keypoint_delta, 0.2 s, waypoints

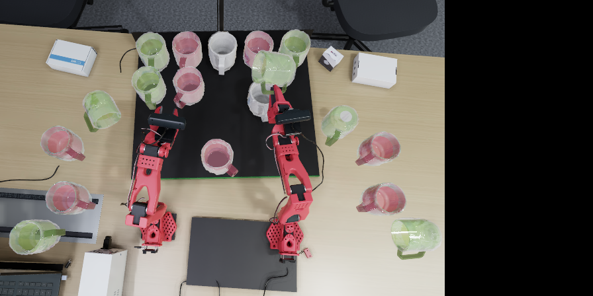R 147 727 360, -12 0 99, -34 94 -5, 11. L -144 737 298, 15 53 84, 98 1 -18, 35. Camera 919, 0 97 25, 100 0 0

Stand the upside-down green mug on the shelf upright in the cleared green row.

R512505501505509500507486502 L498499500505499500496499501
